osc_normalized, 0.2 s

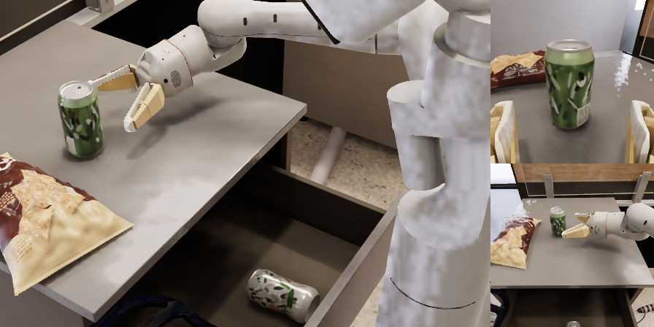R 610 -37 67, 39 90 -20, 92 -40 1, 122. Camera -108 744 777, 38 -68 -63, -87 -49 0

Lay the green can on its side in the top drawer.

[0.051, 0.110, -0.005, 0.004, -0.006, -0.002, -0.42]
